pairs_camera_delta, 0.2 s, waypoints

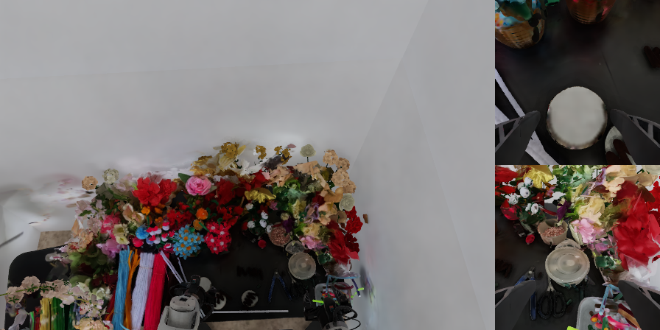R 235 416 1272, -12 -43 89, 98 -19 4, 82. L -166 442 1412, 15 -5 99, 97 17 -14, 72. Camera 1495, -2 -47 -88

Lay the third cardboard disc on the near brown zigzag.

L: position x=+2 y=-1 z=+1 rotation rx=+0.1 ry=-0.1 rz=+0.0 grip=-23
